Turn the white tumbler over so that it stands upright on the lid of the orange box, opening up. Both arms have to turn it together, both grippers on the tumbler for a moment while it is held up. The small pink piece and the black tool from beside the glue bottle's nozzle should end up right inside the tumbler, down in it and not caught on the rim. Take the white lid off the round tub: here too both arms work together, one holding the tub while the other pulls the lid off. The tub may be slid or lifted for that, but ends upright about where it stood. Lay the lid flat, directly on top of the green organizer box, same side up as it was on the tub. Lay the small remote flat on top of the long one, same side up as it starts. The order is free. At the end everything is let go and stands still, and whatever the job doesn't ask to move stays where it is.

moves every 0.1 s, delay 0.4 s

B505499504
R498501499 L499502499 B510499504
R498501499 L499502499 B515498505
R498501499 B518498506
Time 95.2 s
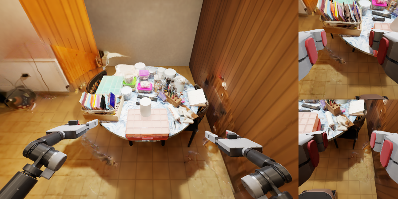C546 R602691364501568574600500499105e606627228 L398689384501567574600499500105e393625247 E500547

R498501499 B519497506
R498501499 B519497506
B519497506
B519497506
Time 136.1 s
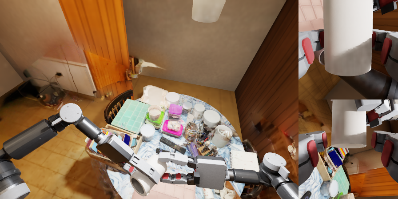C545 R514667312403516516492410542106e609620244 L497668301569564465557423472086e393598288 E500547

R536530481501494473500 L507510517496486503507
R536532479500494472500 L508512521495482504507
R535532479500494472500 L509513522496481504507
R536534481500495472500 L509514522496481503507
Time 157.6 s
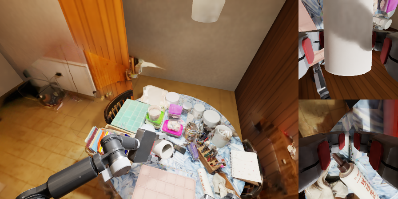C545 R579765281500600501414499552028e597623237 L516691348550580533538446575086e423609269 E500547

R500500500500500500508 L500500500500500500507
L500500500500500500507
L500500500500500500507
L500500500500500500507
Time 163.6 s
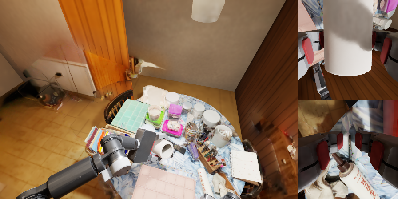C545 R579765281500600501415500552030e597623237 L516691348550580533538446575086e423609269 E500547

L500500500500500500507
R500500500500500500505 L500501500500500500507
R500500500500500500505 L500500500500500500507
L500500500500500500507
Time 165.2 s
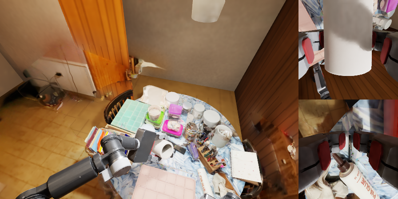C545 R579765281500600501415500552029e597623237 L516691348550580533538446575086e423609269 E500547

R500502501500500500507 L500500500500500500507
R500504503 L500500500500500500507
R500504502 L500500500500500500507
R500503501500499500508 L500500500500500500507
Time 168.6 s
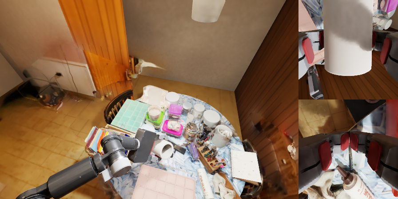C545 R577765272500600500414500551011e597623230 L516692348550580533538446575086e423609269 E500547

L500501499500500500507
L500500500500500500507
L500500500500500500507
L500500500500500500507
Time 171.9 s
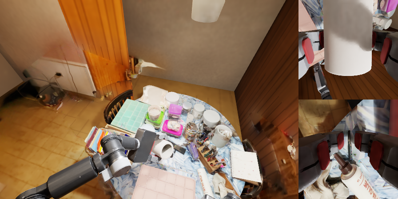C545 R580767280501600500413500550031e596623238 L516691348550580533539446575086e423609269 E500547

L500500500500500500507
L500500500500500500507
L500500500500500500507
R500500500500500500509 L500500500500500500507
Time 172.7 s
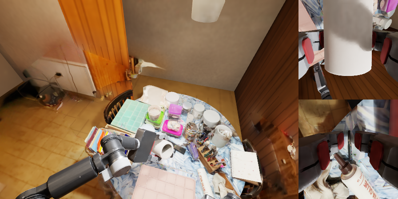C545 R580767280501600500413500550031e596623238 L516691348550580533539446575086e423609269 E500547

L500500500500500500507
L500500500500500500507
L500500500500500500507
R500500500500500500507 L500500500500500500507
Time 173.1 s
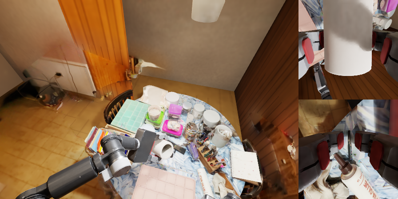C545 R580767280501600500413500550031e596623238 L516691348550580533539446575086e423609269 E500547

L500500500500500500507
L500500500500500500507
L500500500500500500507
R500500500500500500506 L500500500500500500507
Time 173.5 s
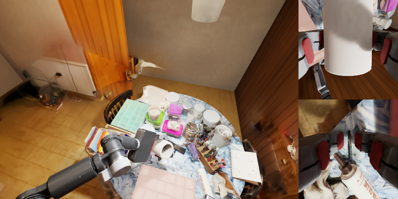C545 R580767280501600500413500550031e596623238 L516691348550580533539446575086e423609269 E500547

L500500500500500500507
L500500500500500500507
L500500500500500500507
R500500500500500500507 L500500500500500500507
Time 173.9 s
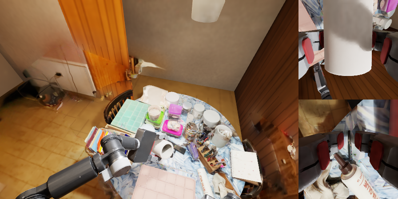C545 R580767280501600500413500550031e596623238 L516691348550580533539446575086e423609269 E500547

R500501500 L500500500500500500507
L500500500500500500507
L500500500500500500507
R500500501500500500507 L500500500500500500507
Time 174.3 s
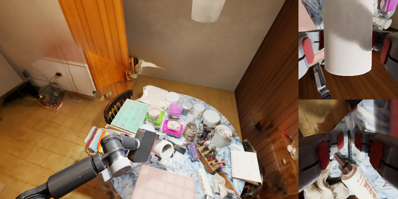C545 R580767280501600500413500550031e596623238 L516691348550580533539446575086e423609269 E500547

L500500500500500500507
L500500500500500500507
L500501500500500500507
R500500499500500500506 L500500500500500500507
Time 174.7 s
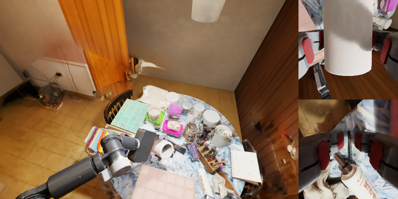C545 R580767281501600500413500550031e596623238 L516691348550580533539446575086e423609269 E500547

L500500500500500500507
L500500500500500500507
L500500500500500500507
R500500500500500500508 L500500500500500500507
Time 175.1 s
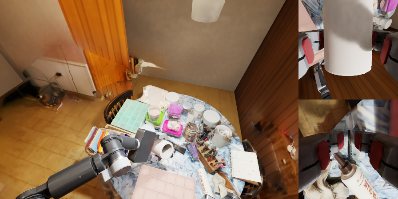C545 R580767281501600500413500550031e596623238 L516691348550580533539446575086e423609269 E500547

L500500500500500500507
L500500500500500500507
L500500500500500500507
R500500500500500500506 L500500500500500500507
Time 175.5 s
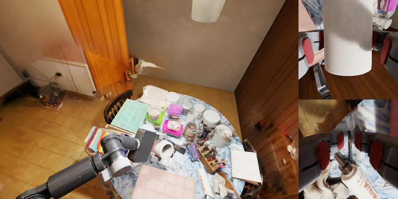C545 R581767280501600500413500550031e596623238 L516691348550580533539446575086e423609269 E500547

L500500500500500500507
L500500500500500500507
R500500500500500500506 L500500500500500500507
L500500500500500500507
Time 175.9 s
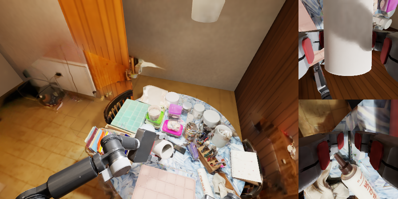C545 R581767280501600500413500550030e596623238 L516691348550580533539446575086e423609269 E500547

L500500500500500500507
L500500500500500500507
R500500500500500500507 L500501500500500500507
L500500500500500500507
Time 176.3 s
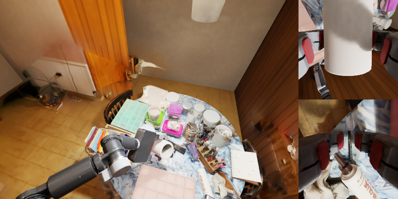C545 R581767280501600500413500550029e596623238 L516691348550580533539446575086e423609269 E500547

L500500500500500500507
L500500500500500500507
R500500500500500500508 L500500500500500500507
L500500500500500500507
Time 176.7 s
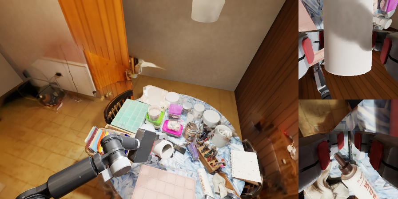C545 R581767280501600500413500550027e596623238 L516691348550580533539446575086e423609269 E500547

R500500501501499500491 L500500500500500500507
R500500500501497501495 L500500500500500500507
R500501499500498500505 L500500500500500500507
L500500500500500500507
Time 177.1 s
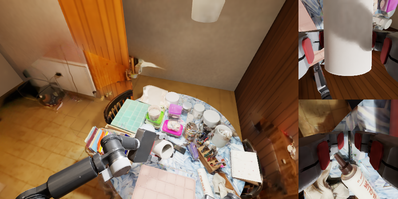C545 R581767280501600500413500550028e597623238 L516691348550580533539446575086e423609269 E500547

R499501501 L500500500500500500507
R500502501 L500501500500500500507
L500500500500500500507
L500500500500500500507
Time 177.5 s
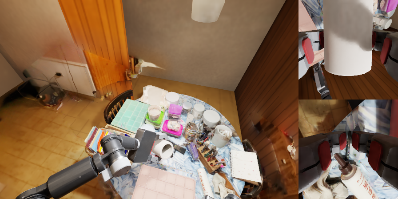C545 R581767280500600501412500548020e597623238 L516691348550580533539446575086e423609269 E500547

R499501501500500501492 L500500500500500500507
R499502500500500501492 L500500500500500500507
L500500500500500500507
R500501500 L500500500500500500507
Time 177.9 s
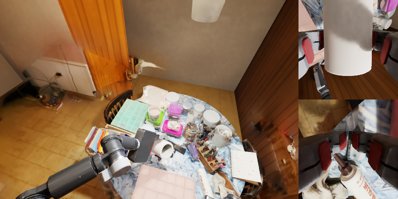C545 R581767280501600501412500548021e597623238 L516691348550580533539446575086e423609269 E500547

L500500500500500500507
R500501500 L500500500500500500507
L500500500500500500507
L500500500500500500507
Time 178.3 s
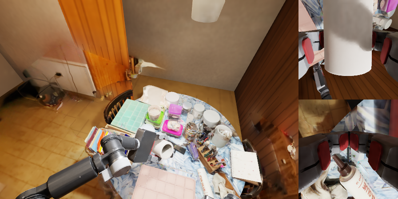C545 R580768280500600501412499548011e597623239 L516691348550580533539446575086e423609269 E500547

L500500500500500500507
L500500500500500500507
L500500500500500500507
R500499500 L500500500500500500507
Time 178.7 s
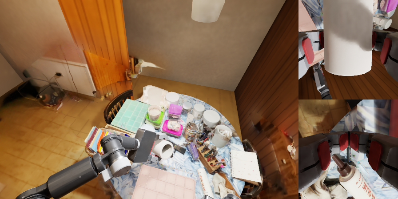C545 R580768281500600501412499548011e597623239 L516691348550580533539446575086e423609269 E500547

R499498499 L500500500500500500507
R499497498 L500500500500500500507
R498494496 L500500500500500500507
R497492494 L500500500500500500507
R495488492 L500500500500500500507
R495485490 L500500500500500500507
R494484490 L500500500500500500507
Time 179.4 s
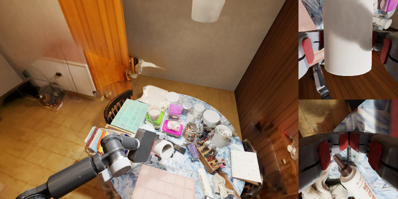C545 R580767279500600500413500548011e597623237 L516691348550580533539446575086e423609269 E500547

R494484489 L500500500500500500507
R496491495 L500500500500500500507
R499499498e495499496 L500500500500500500507
Re495500498 L500500500500500500507
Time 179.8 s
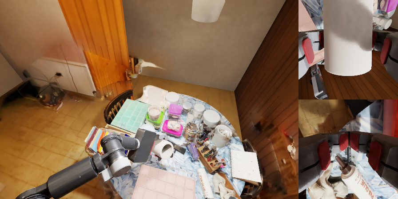C545 R578761276500600500413500548011e597623231 L516691348550580533539446575086e423609269 E500547

L500500500500500500507
L500500500500500500507
L500501500500500500507
R500491500 L500500500500500500507
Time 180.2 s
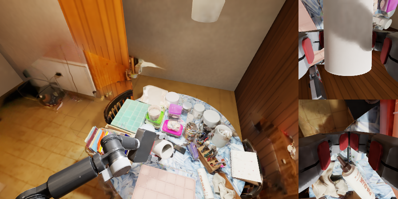C545 R577758274500600501412499548011e597623226 L516691348550580533539446575086e423609269 E500547

R500483500 L500500500500500500507
R499468500 L500500500500500500507
R500455500 L500500500500500500507
R497445503501498500500 L500501500500500500507
R494438507501496500500e481496486 L500500500500500500507
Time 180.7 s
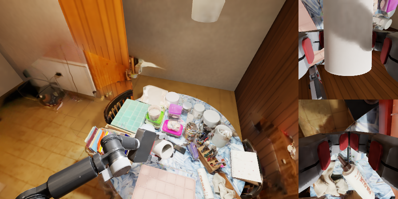C545 R577756274500600500412500548011e596622224 L516691348550580533539446575086e423609269 E500547

R487443513501489501500e478499499 L500500500500500500507
R481448520502485501500 L500500500500500500507
R478455526502479500500 L500500500500500500507
R473458534503473500500 L500500500500500500507
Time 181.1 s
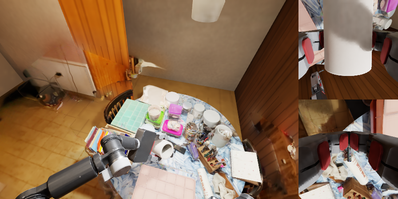C545 R577735274501600501411500546011e595621219 L516692348550580533539446575086e423609269 E500547

R472459537504472501500 L500500500500500500507
R472460537503472501500e482500543 L500500500500500500507
R472460537503473500500e478495545 L500500500500500500507
R470459537503473501500 L500500500500500500507
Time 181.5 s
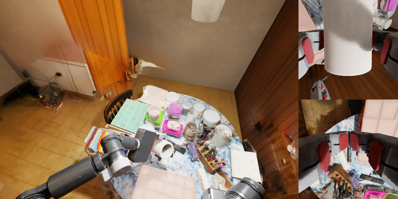C545 R569713283501600503402500519011e588622225 L516691348550580533539446575086e423609269 E500547

R472460537503473501500 L500500500500500500507
R472460538504473500500 L500500500500500500507
R473467536503478500500 L500500500500500500507
R474473535502483501500 L500501500500500500507
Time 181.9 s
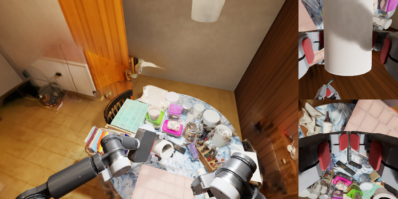C545 R557696298498600506403499476011e581621244 L516691348550580533539446575086e423609269 E500547

R480483526501489500500 L500500500500500500507
R484491520501495500500 L499500500500500500507
R491497511 L500500500500500500507
R497499504e508498510 L500501500500500500507
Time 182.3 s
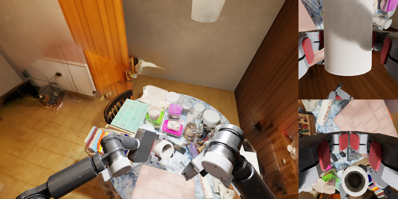C545 R544681313495600508418500442011e575615263 L516691348550580533539446575086e423609269 E500547

Re509499507 L500501500500500500507
R502500502 L500500500500500500507
L500500500500500500507
L500500500500500500507
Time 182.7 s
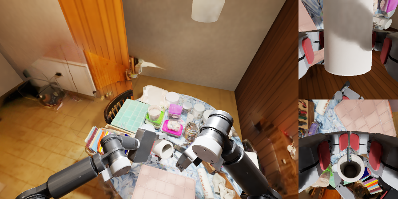C545 R539677319494599508423500436011e573610271 L516691348550580533539446575086e423609269 E500547

L500500500500500500507
L500500500500500500507
R496501504 L500500500500500500507
R492502507 L500500500500500500507
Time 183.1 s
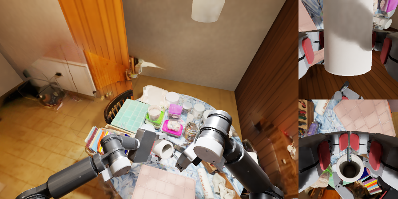C545 R538677319494599508423500436011e574609273 L516692348550580533539446575086e423609269 E500547

R487503514 L500500500500500500507
R481505520 L500500500500500500507
R481506521e500485520 L500500500500500500507
R481507521e502483521 L500500500500500500507
R485506521 L500500500500500500507
R488506518 L500500500500500500507
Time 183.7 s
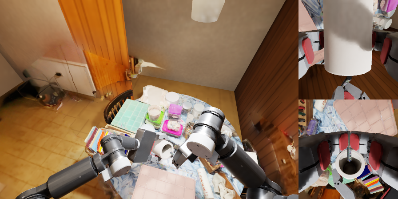C545 R534678324494599509423501436011e573607275 L516692348550580533539446575086e423609269 E500547

R490504512 L500500500500500500507
R495502506e505493509 L500500500500500500507
R498501503500500500515e508496508 L500500500500500500507
R502500502501500500515 L500500500500500500507
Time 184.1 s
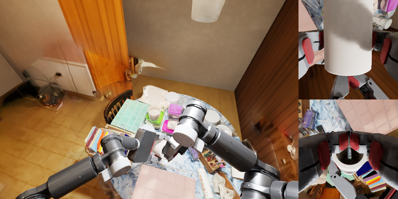C545 R526681333494599509423501436011e572600283 L516692348550580532539446575086e423609269 E500547

L499500500500500500507
L500500500500500500507
L500500501500500500507
Re505497505 L500500500500500500507
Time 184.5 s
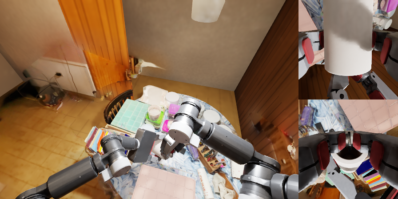C545 R523682335494599508423500436022e572596286 L515692348550580532539446575086e423609269 E500547

R505498495e509502503 L500500500500500500507
R511496491 L499501500500500500507
R512494484 L500501500500500500507
R516493479 L500500500500500500507
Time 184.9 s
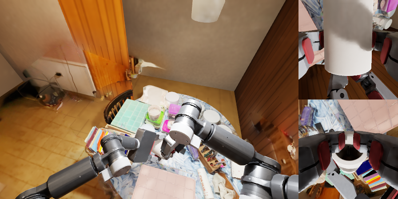C545 R524682335493599509423500436025e572597286 L515691348550580532539446575086e423609269 E500547

R511494484 L500500500500500500507
R507497489 L500500500500500500507
R503499494 L500500500500500500507
R500500498 L500500500500500500507
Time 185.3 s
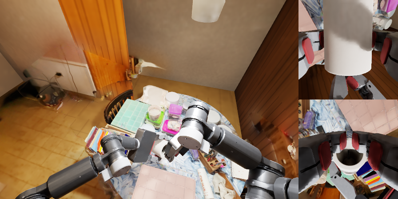C545 R528680330493599509423501436022e576600285 L515692348550580532539446575086e423609269 E500547

L500500500500500500507
L500500500500500500507
L500500500500500500507
L500500500500500500507
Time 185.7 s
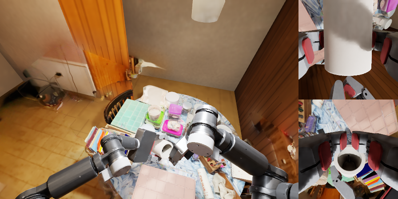C545 R532679326493599509423500436022e579604282 L516691348550580532539446575086e423609269 E500547

L500500500500500500507
L500500500500500500507
L500500500500500500507
L500500500500500500507
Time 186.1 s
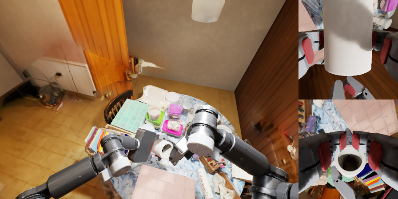C545 R532679326494599509423501436020e579604282 L516691348550580532539446575086e423609269 E500547

L500500500500500500507
L500500500500500500507
L500500500500500500507
L500500500500500500507
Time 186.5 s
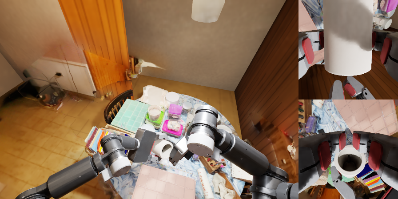C545 R532679326494599509423501436022e579604282 L516691348550580532539446575086e423609269 E500547

L500501500500500500507
L500501500500500500507
L500500500500500500507
L500500500500500500507
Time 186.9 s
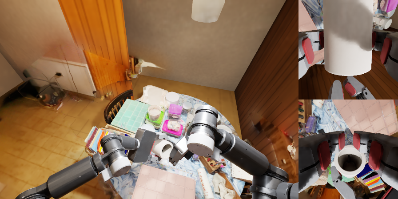C545 R532679326494599509423501436023e579604282 L516691348550580532539446575086e423609269 E500547

L500500500500500500507
L500500500500500500507
L500500500500500500507
L500500500500500500507
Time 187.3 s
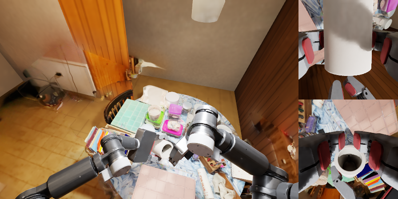C545 R532679326494599509423501436025e579604283 L516691348550580532539446575086e423609269 E500547

L500500500500500500507
L500500500500500500507
L500501500500500500507
L500500500500500500507
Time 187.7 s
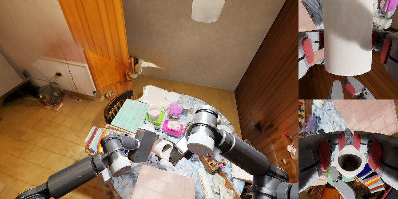C545 R532679326494599509423501436025e579604283 L516691348550580532539446575086e423609269 E500547

L500500500500500500507
L500500500500500500507
L500500500500500500507
R500500500500500500505 L500500500500500500507
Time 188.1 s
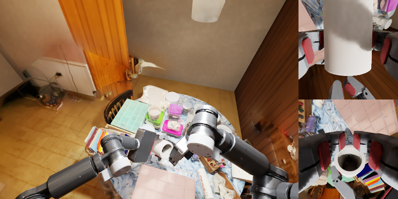C545 R532679326494599509423501436025e579604283 L516691348550580532539446575086e423609269 E500547

L500500500500500500507
L500500500500500500507
L500500500500500500507
L500500500500500500507
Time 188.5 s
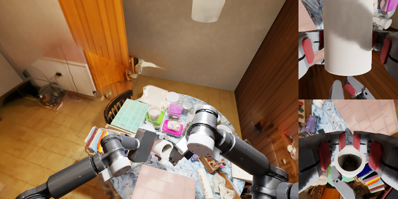C545 R532679326494599509423501436024e579604283 L516691348550580532539446575086e423609269 E500547

L500500500500500500507
L500500500500500500507
L500500500500500500507
L500501500500500500507
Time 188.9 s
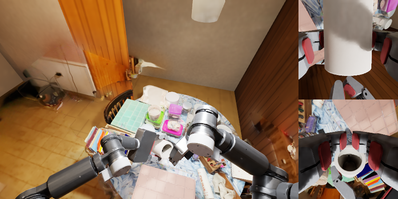C545 R532679326494599509423501436023e579604283 L516691348550580532539446575086e423609269 E500547

L500500500500500500507
L500500500500500500507
L500500500500500500507
L500501500500500500507
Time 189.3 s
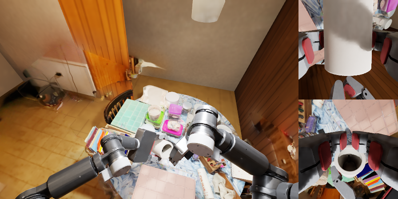C545 R532679326494599509423501436021e579604283 L516691348550580532539446575086e423609269 E500547

L500500500500500500507
L500500500500500500507
L500500500500500500507
L500501500500500500507
